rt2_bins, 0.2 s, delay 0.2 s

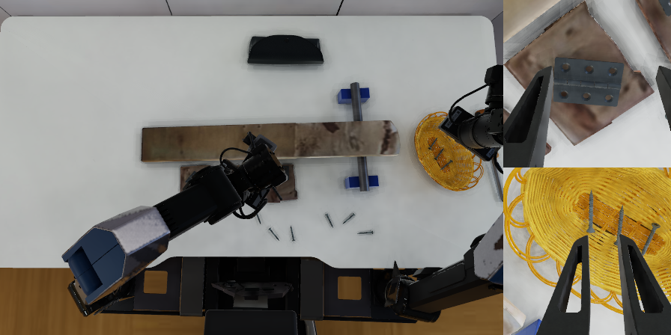R 334 -406 98, 17 -12 -98, -59 -81 0, 18. L 238 18 47, 23 -14 -96, -54 -84 -1, 60. Camera 151 2 840, 14 1 -99, 3 -100 0

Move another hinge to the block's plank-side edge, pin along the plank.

0 128 128 128 128 128 128 206 127 132 128 128 129 120 96
